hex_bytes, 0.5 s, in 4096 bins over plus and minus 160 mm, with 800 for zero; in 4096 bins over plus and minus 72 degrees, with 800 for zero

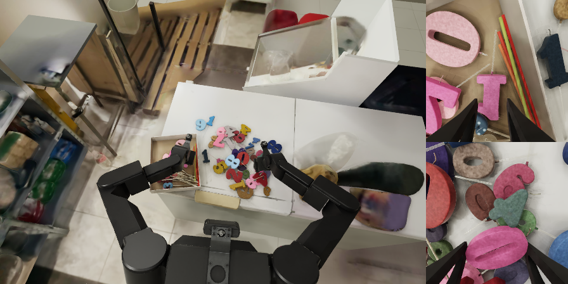R 256 1117 450, -16 96 21, 97 12 20, 68. L -122 1099 482, 6 96 26, 97 1 -26, 36. Camera 1140, 1 89 47, 100 -1 0

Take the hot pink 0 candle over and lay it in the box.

9419AD6C07FE7F27F76178527FC6FD806803805A5E
